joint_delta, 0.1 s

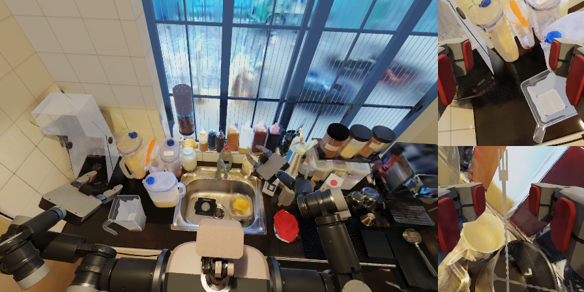R joints 20 105 59 61 -52 -42 39, 719 -180 215, 83 39 -41, 55 -70 45, 62. L joints -83 14 -13 -127 -125 118 -34, 342 499 410, 79 -1 -62, -30 -88 -37, 106. Camera -116 4 1222, 65 2 -76, 6 -100 2

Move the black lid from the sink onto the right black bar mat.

R527501501536496483494523 L500500500500500500500501
